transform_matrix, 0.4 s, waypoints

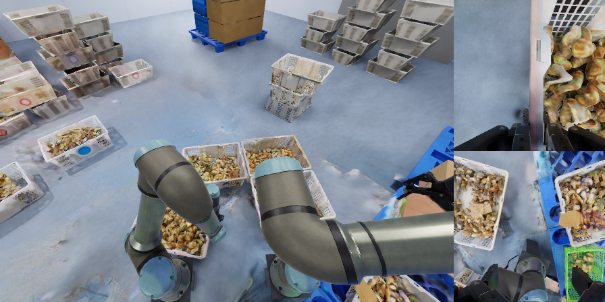R 111 -527 745, -6 19 -98, -94 -34 -1, 88. L 274 93 167, -20 6 -98, 22 97 1, 15. Camera -41 8 1238, 63 -1 -78, -3 -100 -1
right matrix: 0.332 -0.941 -0.062 0.111 -0.922 -0.338 0.190 -0.527 -0.199 -0.006 -0.980 0.745; gripper: 0.088
left matrix: -0.954 0.222 -0.202 0.274 0.215 0.975 0.058 0.093 0.210 0.012 -0.978 0.167; gripper: 0.015

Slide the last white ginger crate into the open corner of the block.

right matrix: 0.332 -0.941 -0.062 0.111 -0.922 -0.338 0.188 -0.527 -0.198 -0.006 -0.980 0.745; gripper: 0.087
left matrix: -0.956 0.212 -0.200 0.276 0.207 0.977 0.048 0.080 0.206 0.004 -0.979 0.170; gripper: 0.000
